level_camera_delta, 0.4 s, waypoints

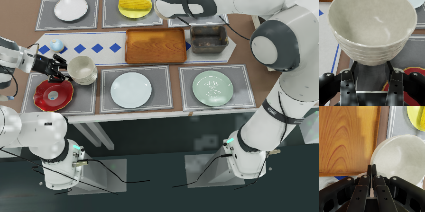R 39 769 812, -2 97 25, -13 -25 96, 4. L -403 888 561, 74 67 4, 5 -1 -100, 47. Camera 931, 0 91 41, 100 0 0

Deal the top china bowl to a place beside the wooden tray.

R550515552501500501496 L500500500500500500499
